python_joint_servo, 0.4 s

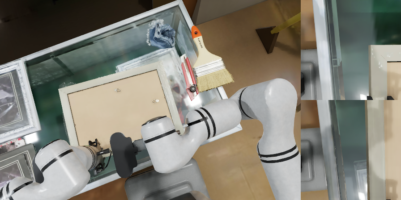R joints 95 84 -122 -89 -84 -102 186, 265 -19 31, 4 0 -100, 100 -9 4, 26. L joints -83 -56 132 102 72 91 -338, 279 151 31, 1 0 -100, 100 -9 1, 25. Camera 248 1 755, 18 -7 -98, -36 -93 0
right.servo_j([1.665, 1.459, -2.137, -1.553, -1.472, -1.782, 3.252])
right.gripper.move(0.026)
left.servo_j([-1.445, -0.980, 2.307, 1.782, 1.256, 1.586, -5.894])
left.gripper.move(0.025)

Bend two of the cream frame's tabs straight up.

right.servo_j([1.742, 1.453, -2.181, -1.815, -1.563, -1.769, 3.520])
right.gripper.move(0.020)
left.servo_j([-1.443, -0.980, 2.305, 1.783, 1.255, 1.584, -5.892])
left.gripper.move(0.020)
